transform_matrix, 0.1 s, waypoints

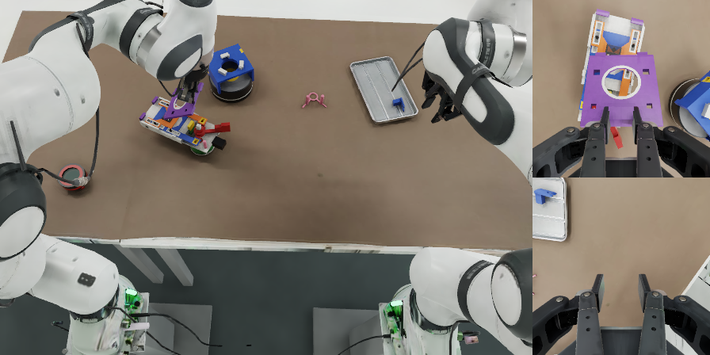R 391 -374 248, -2 3 -100, -92 -39 1, 40. L 455 197 199, 12 16 -98, 97 -22 8, 27. Camera -181 9 1031, 44 0 -90, 3 -100 2
right matrix: 0.386 -0.922 -0.020 0.391 -0.922 -0.386 0.033 -0.374 -0.038 0.005 -0.999 0.248; gripper: 0.040
left matrix: 0.206 0.972 0.116 0.455 0.961 -0.224 0.164 0.197 0.185 0.078 -0.980 0.199; gripper: 0.027

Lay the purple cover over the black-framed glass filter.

right matrix: 0.407 -0.913 0.003 0.382 -0.913 -0.407 0.006 -0.384 -0.004 -0.005 -1.000 0.248; gripper: 0.041
left matrix: 0.264 0.949 0.174 0.453 0.912 -0.304 0.275 0.213 0.314 0.086 -0.945 0.181; gripper: 0.000
